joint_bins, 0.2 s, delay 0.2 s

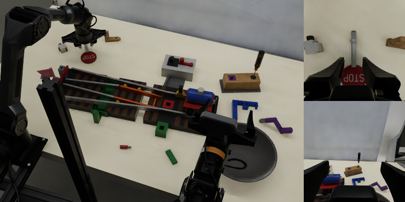R joints -2 7 -1 0 -2 0, 196 -281 271, 100 3 2, 3 -100 3, 99. L joints -5 124 -83 26 39 -58, 474 333 44, 33 28 -90, 63 -78 -1, 36. Camera -360 -317 960, 57 25 -78, 40 -92 0

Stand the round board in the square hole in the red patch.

128 128 128 128 128 128 255 128 129 128 128 127 128 91
